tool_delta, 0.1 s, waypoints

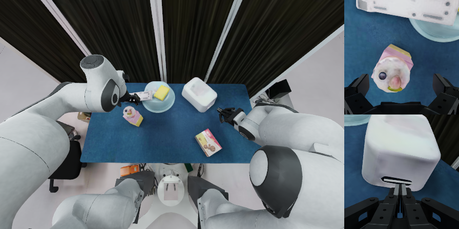R 319 771 323, -44 54 72, 73 -26 64, 1. L -238 624 297, 1 100 3, 100 -1 7, 85. Camera 858, 0 93 36, 100 0 0

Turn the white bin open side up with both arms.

R501498497500500500499 L533544510497496497500
